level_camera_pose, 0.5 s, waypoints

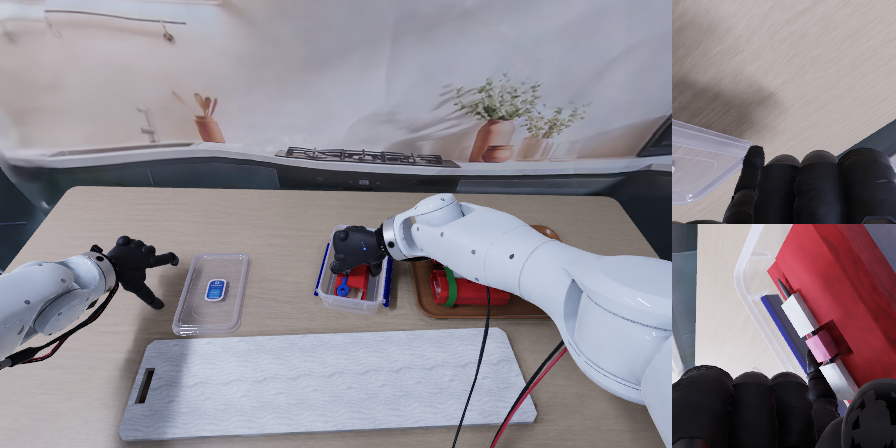R 41 642 506, 7 96 26, 98 -2 -20, 66, tips -21 -114 209, -17 -196 199, -10 -146 111, 0 -145 100, 18 -139 91. L -404 660 458, 26 96 4, 2 -4 100, 86, tips -21 91 211, -12 200 208, -2 137 116, 12 137 103, 26 136 94. Camera 698, 0 72 69, 100 0 0
R510661376507596526598498480066t500500500i500500500m500500500r500500500l500500500 L399665364526596504502496600086t500500500i500500500m500500500r500500500l500500500

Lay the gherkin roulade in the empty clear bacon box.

R510664376508596525598497480052i500499500 L399665364526596504502496600089i501499500
